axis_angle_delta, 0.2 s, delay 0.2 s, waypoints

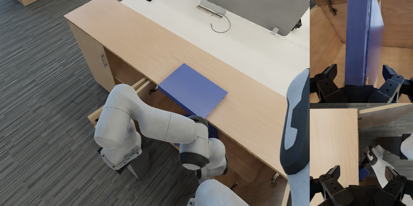R 329 -254 720, 0 -2 -100, -100 2 0, 85. L 344 4 23, 61 70 -36, 23 27 93, 85. Camera -128 -54 1278, 37 33 -87, 67 -75 0

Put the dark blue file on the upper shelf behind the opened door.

left position: 0.7 0.7 -0.4; rotation: 0.83 -0.56 0.00 2.3; gripper: 4.9
